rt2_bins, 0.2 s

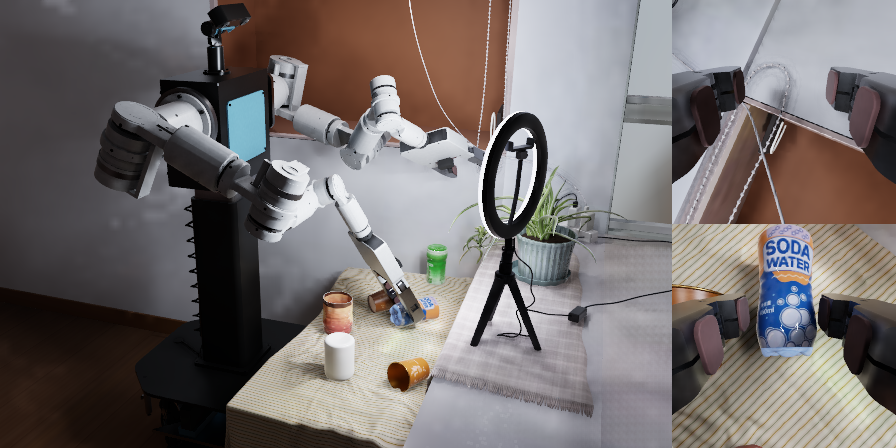R 530 53 43, 36 35 -87, 68 -73 -2, 87. L 623 392 372, 36 82 -44, -91 21 -36, 102. Camera 935 -1682 943, -32 88 -34, 94 34 0

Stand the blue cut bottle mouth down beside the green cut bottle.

0 128 128 118 128 128 128 32 128 128 128 128 128 128 2
